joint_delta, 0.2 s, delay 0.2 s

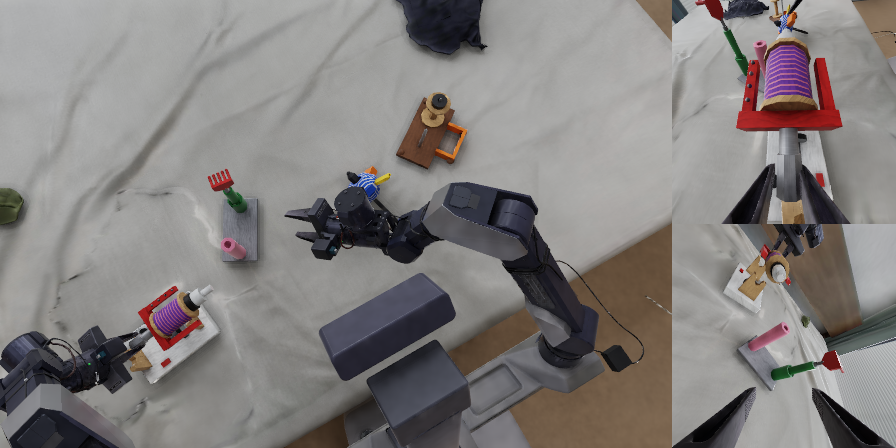R joints 38 118 -62 -44 3 -85, 431 4 177, 58 64 -50, 63 2 77, 55. L joints 26 114 -90 47 -41 110, 381 395 159, 12 -48 -87, -99 -11 -8, 21. Camera 222 29 1070, 19 -11 -98, -50 -87 0

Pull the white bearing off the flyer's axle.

R492466467612572519499 L433480564412459439479
